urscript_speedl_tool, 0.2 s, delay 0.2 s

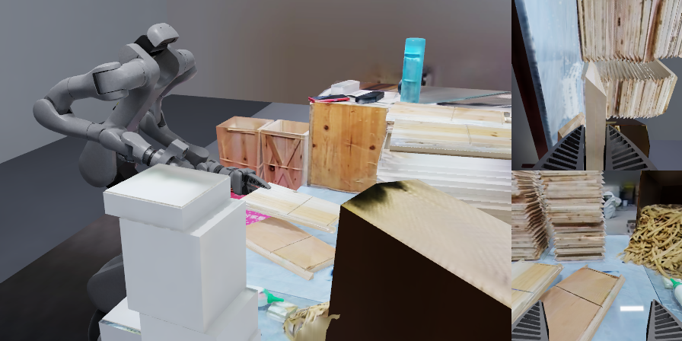R -115 640 1552, 88 36 -30, -33 2 -94, 119. L 43 762 1863, 72 1 -70, 1 -100 0, 22. Camera 833, 0 34 94, 100 0 0

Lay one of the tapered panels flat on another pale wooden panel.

speedl(in_tool([0.000, 0.000, 0.000, 0.00, 0.00, 0.00]), a=5) # right
rq_move(3) # right
speedl(in_tool([-0.118, -0.011, 0.049, -0.01, -0.36, 0.03]), a=5) # left
rq_move(255) # left
